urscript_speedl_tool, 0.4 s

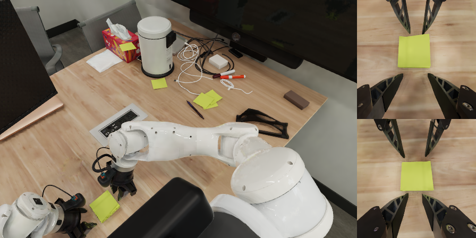R -208 780 310, -28 92 -28, -69 1 72, 30. L -296 787 227, 29 92 27, 69 -1 -72, 56. Camera 815, 0 77 64, 100 0 0

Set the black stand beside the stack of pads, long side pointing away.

speedl(in_tool([-0.105, -0.039, -0.145, -0.08, 0.01, 0.20]), a=5) # right
rq_move(164) # right
speedl(in_tool([-0.055, -0.001, -0.154, -0.01, 0.01, 0.00]), a=5) # left
rq_move(77) # left
